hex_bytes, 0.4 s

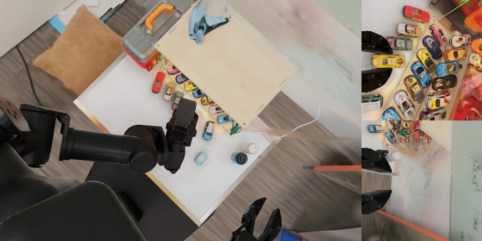R 215 840 -147, 52 58 62, 77 -2 -63, 35. L 10 1064 120, 15 84 52, 96 0 -27, 27. Camera 1097, -1 100 9, 100 1 0

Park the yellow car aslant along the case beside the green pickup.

800800800800800800A747B07FC87B8007FF7FDD8E
